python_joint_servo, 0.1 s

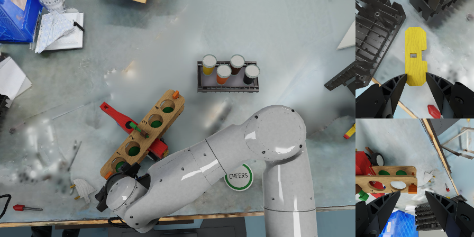R joints 12 -88 -10 -118 -29 -13 66, 253 189 190, 34 37 -86, -75 66 0, 59. L joints -86 -25 142 -93 -141 23 8, 242 621 39, 20 17 -97, 64 -77 0, 50. Camera 120 6 1026, 34 -2 -94, -5 -100 0
right.servo_j([0.212, -1.543, -0.177, -2.066, -0.502, -0.222, 1.156])
right.gripper.move(0.059)
left.servo_j([-1.506, -0.432, 2.480, -1.624, -2.458, 0.395, 0.148])
left.gripper.move(0.050)

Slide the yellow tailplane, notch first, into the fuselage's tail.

right.servo_j([0.306, -1.412, -0.280, -2.157, -0.580, -0.247, 1.031])
right.gripper.move(0.060)
left.servo_j([-1.507, -0.432, 2.481, -1.624, -2.458, 0.395, 0.147])
left.gripper.move(0.007)
